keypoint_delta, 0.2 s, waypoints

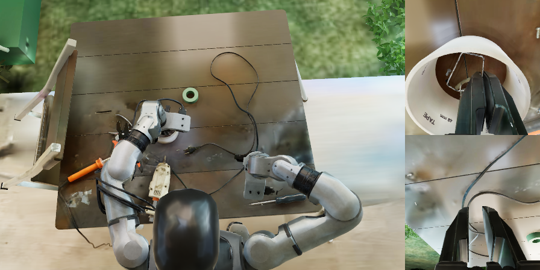R 127 878 206, 3 97 24, -99 0 12, 13. L -130 958 325, 9 100 -2, -8 -1 -100, 1. Camera 976, -1 95 31, 100 1 0

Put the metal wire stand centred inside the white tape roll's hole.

R500500500496501499505501498 L500500500501500504500500495
